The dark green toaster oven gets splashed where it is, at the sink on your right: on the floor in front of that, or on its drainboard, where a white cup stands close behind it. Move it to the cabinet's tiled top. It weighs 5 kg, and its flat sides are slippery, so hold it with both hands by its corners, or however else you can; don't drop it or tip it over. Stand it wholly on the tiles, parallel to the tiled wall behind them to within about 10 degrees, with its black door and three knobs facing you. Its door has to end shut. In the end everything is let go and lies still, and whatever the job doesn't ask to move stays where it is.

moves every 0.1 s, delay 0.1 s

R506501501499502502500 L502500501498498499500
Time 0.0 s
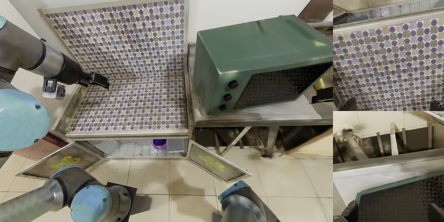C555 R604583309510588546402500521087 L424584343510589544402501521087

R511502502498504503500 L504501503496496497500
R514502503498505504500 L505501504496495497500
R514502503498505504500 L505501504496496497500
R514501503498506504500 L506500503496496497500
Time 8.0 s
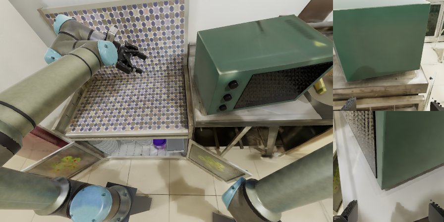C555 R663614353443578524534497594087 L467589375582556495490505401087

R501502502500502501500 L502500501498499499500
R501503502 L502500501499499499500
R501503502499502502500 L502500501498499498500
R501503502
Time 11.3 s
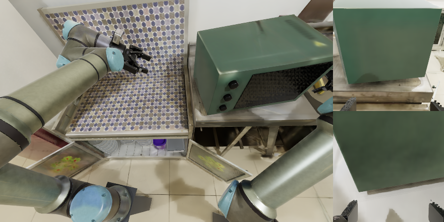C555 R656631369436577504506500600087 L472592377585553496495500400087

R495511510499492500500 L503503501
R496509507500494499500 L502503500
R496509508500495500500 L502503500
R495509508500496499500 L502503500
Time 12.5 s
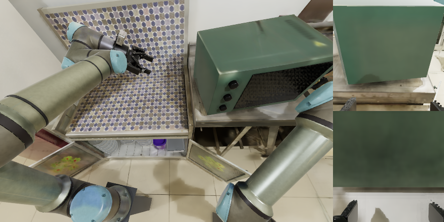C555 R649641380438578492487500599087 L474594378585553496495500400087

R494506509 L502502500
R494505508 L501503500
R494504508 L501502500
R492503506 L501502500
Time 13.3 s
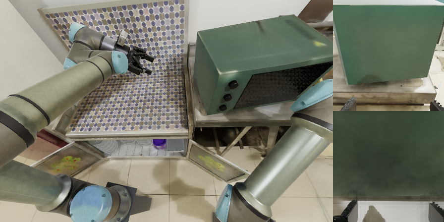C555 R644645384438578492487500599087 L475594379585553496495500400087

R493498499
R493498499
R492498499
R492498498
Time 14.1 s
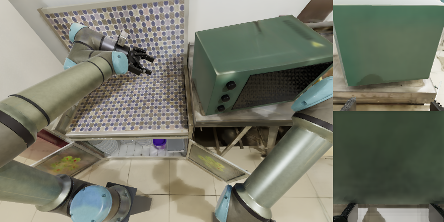C555 R639645383439579492488500599087 L475595379585553496495500400087

R484497497500501500500
R483498496
R483498496500502501500
R482498496
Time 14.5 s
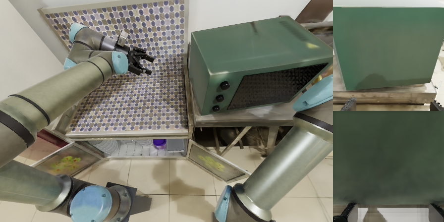C555 R634645381439579493489500599087 L475595379585553496495500400087

R482498496500502501500
R482498496
R482498495500502501500
R482498496
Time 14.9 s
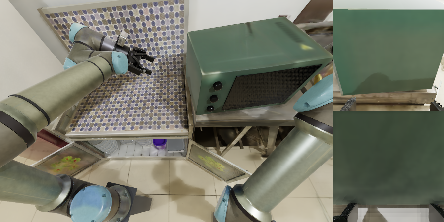C555 R627644379438578495492500600087 L475595379585553496495500400087

R482498496500502501500
R482498497
R481498496500502501500
R482498496
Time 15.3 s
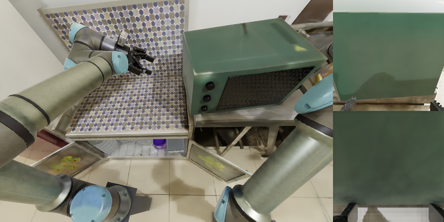C555 R621644378437578496494500600087 L475595379585553496495500400087

R482498496500502501500
R482498497
R482498497500502501500
R482498497
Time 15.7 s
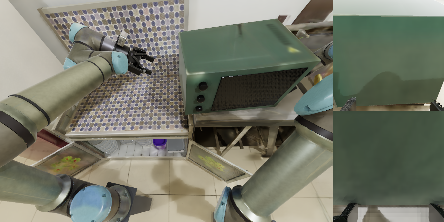C555 R616644376436577497496500600087 L475595379585553496495500400087

R482498496500502501500
R482498497
R482498497500502501500
R482498497
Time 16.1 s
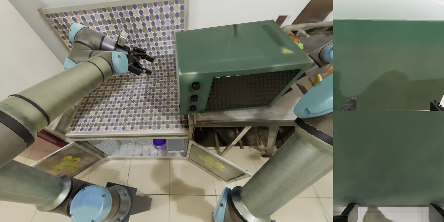C555 R610644375436576499498500600087 L475595379585553496495500400087

R482499497500502501500
R482498497
R483498497500502501500
R487498498
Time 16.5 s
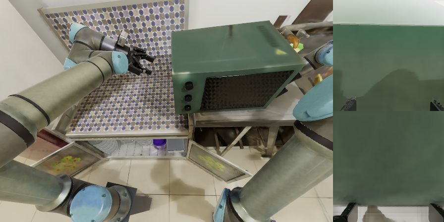C555 R605644374435576500500500600087 L475595379585553496495500400087

R488499499
R489499499500501501500
R488498498
R489498498
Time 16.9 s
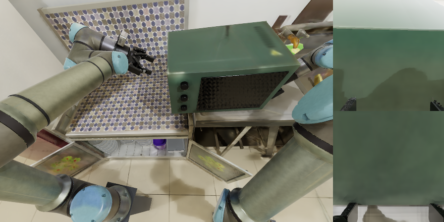C555 R601644373434575501501500600087 L475595379585553496495500400087

R489498499
R489499499500501501500
R490499499
R492499499
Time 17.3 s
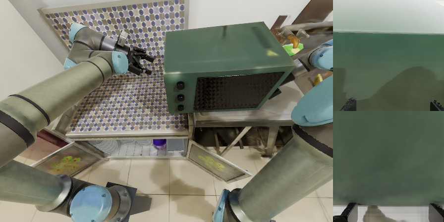C555 R598644373434575501503501600087 L475595379585553496495500400087

R492498499
R492498499
R492498499500501500500
R493499499
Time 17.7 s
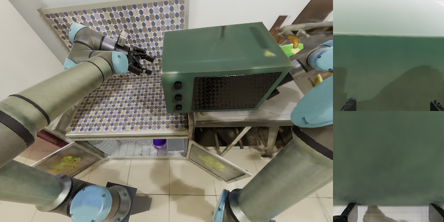C555 R596644372434575501503501600087 L475595379585553496495500400087

R494499499
R495499499
R495498499
R495498499
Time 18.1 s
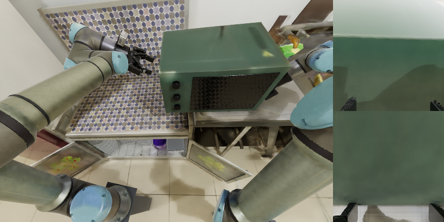C555 R594644372434575502504501600087 L475595379585553496495500400087

R495499500
R495499500
R495499500
R495499499500501501500
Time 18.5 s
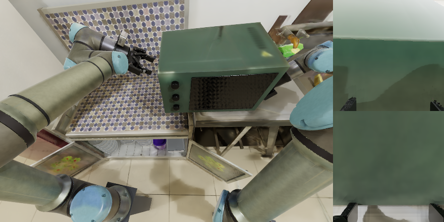C555 R593644372434575502504501600087 L475595379585553496495500400087

R495499499
R495499499
R497498500
R496498500
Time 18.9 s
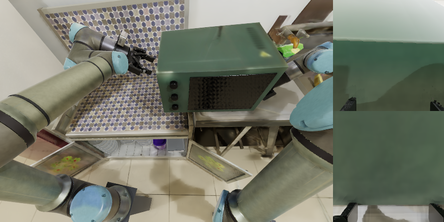C555 R592644372433574503505501600087 L475595379585553496495500400087

R496498500
R496498499
R497499499
R497499499
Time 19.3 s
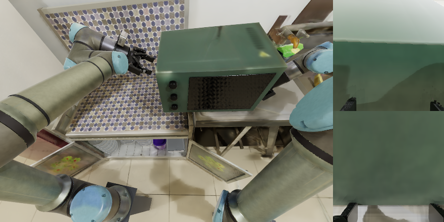C555 R591644372433574503505501600087 L475595379585553496495500400087

R498499500
R498499500
R498499500
R498499500
R498499500
R498499500
R498499500
R498499500
R498499500
R498499500
R498499500
R497499500
R496499500
R493499500
R491499500
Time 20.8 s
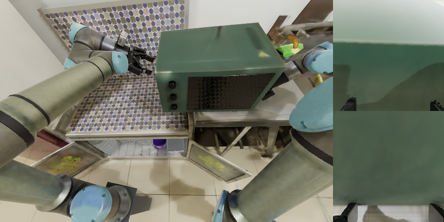C555 R591644372433574503505501600087 L475595379585553496495500400087

R488499500
R487498500
R486498501 L499500500
R486498501 L498500501
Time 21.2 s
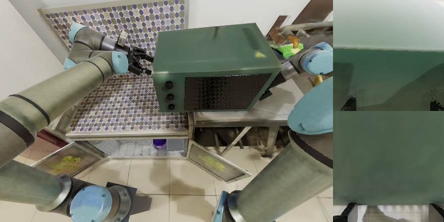C555 R587644372433574503505501600087 L475595378585553496495500400087

R486499501 L494500501
R486499500 L490499501
R486499500 L488499501
R486499501 L488498501
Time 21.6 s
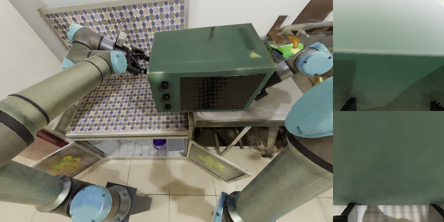C555 R583644372433574503505501600088 L473595379585553495495499400087

R486499501 L488498501
R486499501 L487498501
R487498500 L487498501
R486498500 L488498501
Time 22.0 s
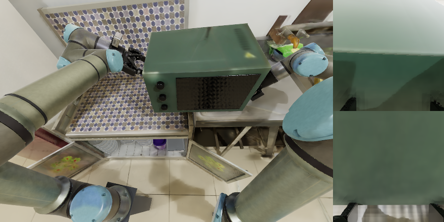C555 R578644372433574503505501600087 L468595379585553495495499400087

R486498501 L488498501
R486499501 L488497501
R487499501 L487497501
R486499500 L488498501
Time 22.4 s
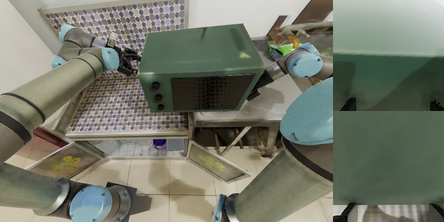C555 R574644373433574503505501600088 L464595379585553495495499400087

R490497500 L490500501
R493495500 L493502501
R500500500 L500500500
L500500500
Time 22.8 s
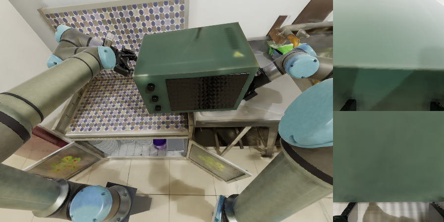C555 R572644372433574503505501600087 L461595379585553496495500400087

hold
hold
hold
hold
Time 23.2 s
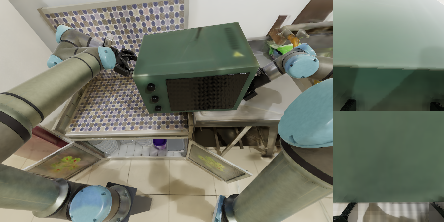C555 R572644373433574503505501600087 L461595379585553496495500400087

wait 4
R503497499 L498501500
R505494499 L497502500
R504489499 L493506500
R500486501 L492509500
R498485501 L490511501
R498486501 L491511501
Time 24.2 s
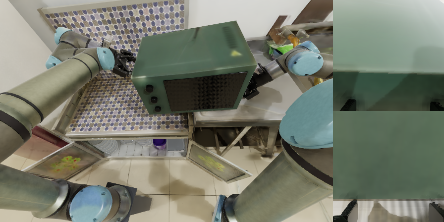C555 R572641372433574502505501600087 L459597379585553496495500400087

R498485500 L490511501
R497486500 L491511500
R498489501 L494508500
R498492501 L495507500
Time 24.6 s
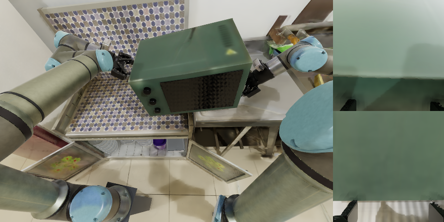C555 R572637372433574502505501600087 L455600379585553496495500400087

R498492501 L495507500
R497492500 L495508500
R498492501 L495508500
R498493501 L496507500
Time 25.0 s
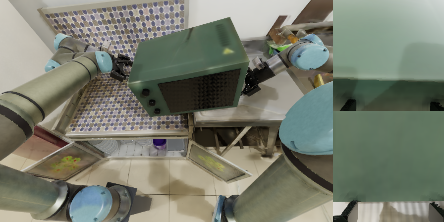C555 R571635372433574502505501600087 L453603379585553496495500400087

R498493501 L495507500
R498494501 L496506500
R499494501 L496506500
R499494501 L497506500
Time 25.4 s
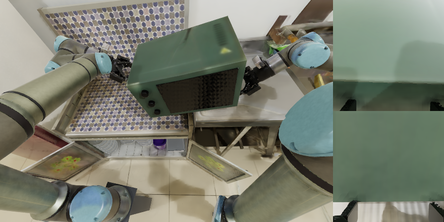C555 R570634372433574502505501600087 L452605379585553496495500400087

R498494500 L497505500
R498495500501500500500 L498505500
R498495500 L498504500
R499496500 L498504500
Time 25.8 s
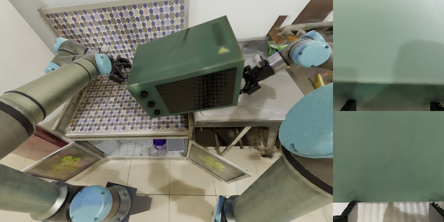C555 R570632372433574503505501600087 L451606379585553496495500400087

R500496500 L498504500
R499497500 L499504500501500500500
R499496501 L499504500
R499496501 L499503500
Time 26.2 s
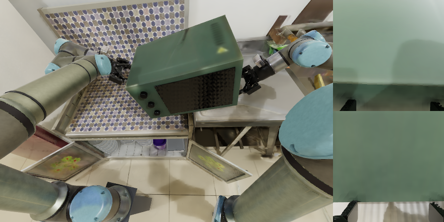C555 R570632372433574503505500600087 L450607379585553496495501400088

R499496501 L499502500
R499496500 L498503500
R499496501 L498504500
R499496500 L498504500
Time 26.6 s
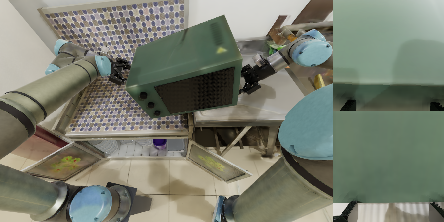C555 R569631372433574503505500600087 L450607379585553496495501400087

R499497501 L499503500
R499498500 L499503500
R499498500 L499503500
R500498500 L499503500
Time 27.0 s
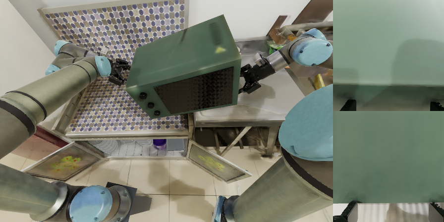C555 R569630373433574503505500600087 L449608379585553496495501400087

hold
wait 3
R499499500 L500502500
R498498500 L499503500
R497497500 L496506501
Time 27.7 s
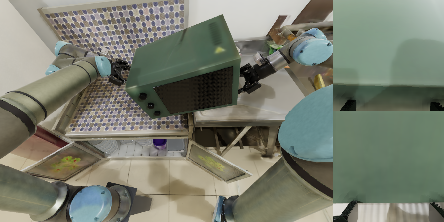C555 R569630372433574503505500600087 L449609379585553496495501400087

R495496501 L494508501
R494495501 L492510501
R492495501 L492511500
R492495500 L491512500
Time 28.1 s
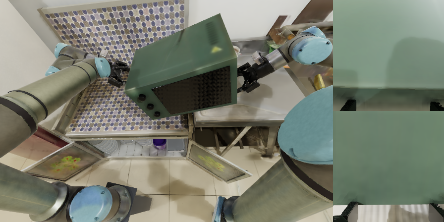C555 R567629373433574503505500600087 L447611380585553496495501400087

R492495500 L491513500
R491496500 L490512501
R491498501 L490512501
R490499501 L490510501
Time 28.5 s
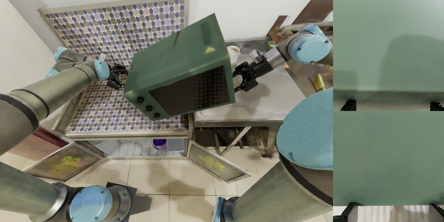C555 R564627373433574503505500600087 L443615380585553496495501400087

R490500501 L490510501
R489501500 L490510500
R489501500 L489510500
R489502500 L490510500
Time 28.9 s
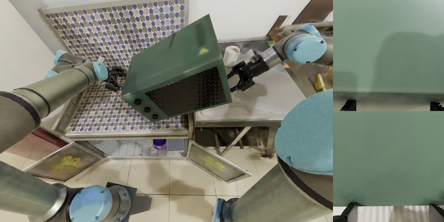C555 R561626373433574503505500600087 L439619380585553496495501400087

R489502500 L489510501
R489502500 L490510501
R488502500 L489509501
R488503500 L490508502
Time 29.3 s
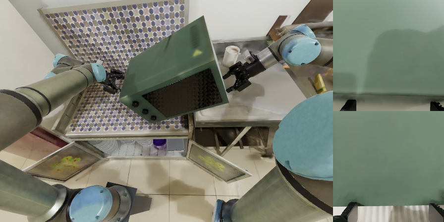C555 R557627373433574503505500600087 L435623380585553496495501400087

R488504500501500500500 L489508502
R488505500 L489508502
R488505500 L489507501
R492504500 L493504501
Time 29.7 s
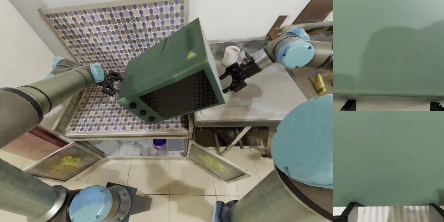C555 R552628373433574504505499600087 L430626380585553496495501400088

R492504500 L494504501
R492504500 L493504502
R491504500 L493504501
R492504500 L494503501
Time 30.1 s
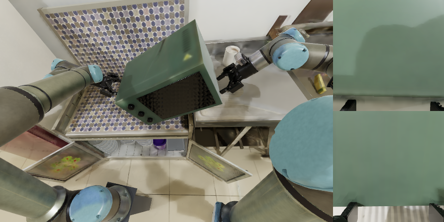C555 R550629374433574504505499600087 L428628380585553496495501400088

R493504500 L494503501
R492504500 L493504502
R495503500 L496502502
R495503500 L496502501
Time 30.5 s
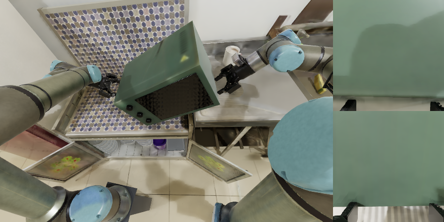C555 R548629374433574504505499600087 L425630380585553496495501400087

R495503500 L496502501
R494504500 L495502501
R495504500 L496501502
R495504499 L497501501
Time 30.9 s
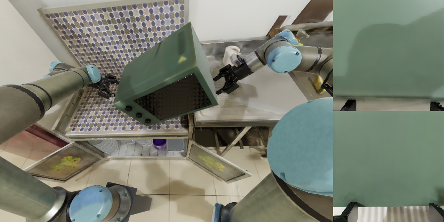C555 R546630374433574504505499600087 L424631380585553496495501400087

R496504499 L497501501
R496504499 L497500501
R496503500 L497500501
R496503500 L498499502
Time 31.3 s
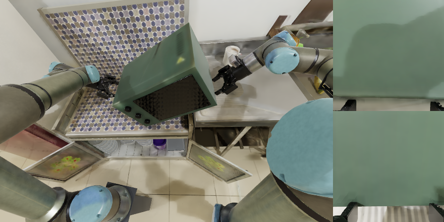C555 R545631374433574504505499600087 L422631380585553496495501400087

R497503500 L498500501
R497504500 L498500501
R497504499 L498500501
R498504499 L498500501
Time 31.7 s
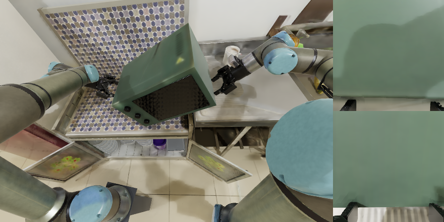C555 R544631374433574504505498600087 L421631381585553496495501400087

R498504499 L498500501
R498503500 L498500500
R498503500 L497500500
R498504500 L497500500
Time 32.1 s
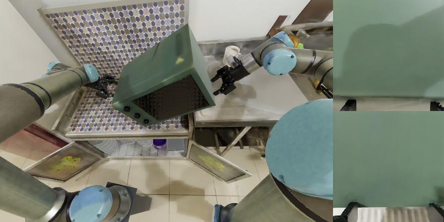C555 R543631374433574504505499600087 L420631381585553496495501400087

R498504500 L497500501
R499504500 L498501501
R498504499 L498501501
R498504499 L498500500
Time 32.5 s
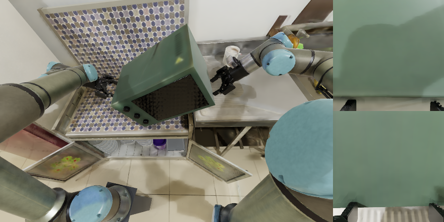C555 R543632374433574504505499600087 L420631381585553496495501400087

R499503499
R499502500
R500502500
R500502500
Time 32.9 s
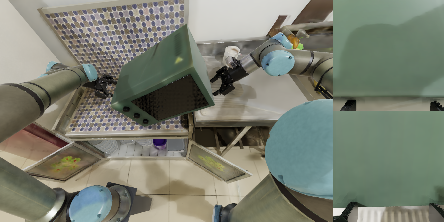C555 R543632374433574504505499600087 L419631381585553496495501400087

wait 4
R501501499 L499501501
R502500499 L498501501
R505500499499500501500 L497502501
R507499500 L495503500
R510500501499499503500 L494504500
R510502500500498503500 L493504501
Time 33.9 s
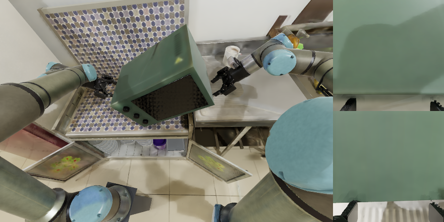C555 R545632374432573503504500600087 L418631381585553496495501400087

R510506500499498504500 L493505501
R508508500499499504500 L491506501
R508509501499499505500 L490505500
R507508500499499505500 L489503500
